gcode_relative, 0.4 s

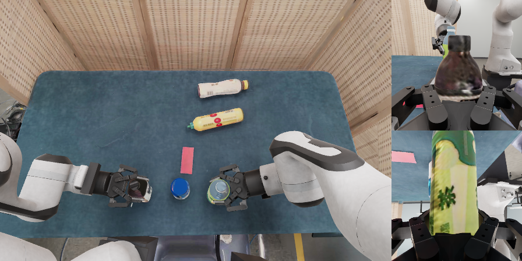R 271 -26 152, -28 85 -44, -95 -30 4, 56. L 241 208 140, 2 -100 -4, -100 -2 3, 54. Camera 170 36 888, 37 4 -93, 16 -99 2

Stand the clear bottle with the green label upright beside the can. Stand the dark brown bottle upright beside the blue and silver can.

T1 G91 G1 X0.5 Y-1.0 Z-12.2 A0.1 B0.2 C0.1 S15.8
T2 G91 G1 X1.0 Y0.8 Z-10.6 A0.0 B0.1 C0.1 S14.3
